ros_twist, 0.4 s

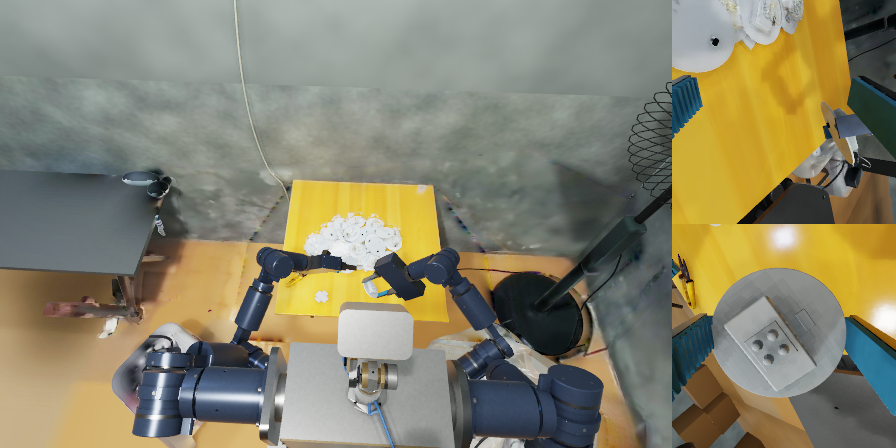R 421 -46 87, 3 65 -76, -40 -69 -60, 68. L 477 51 104, 24 -74 -62, -24 -67 71, 80. Camera -151 49 1312, 56 3 -83, 5 -100 0

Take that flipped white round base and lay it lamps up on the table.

right_twist: {linear: {x: -0.015, y: -0.052, z: -0.058}, angular: {x: -1.05, y: -0.80, z: 0.77}}
right_gripper: {position: 0.062}
left_twist: {linear: {x: 0.052, y: -0.004, z: -0.018}, angular: {x: 0.81, y: 0.11, z: 0.29}}
left_gripper: {position: 0.080}
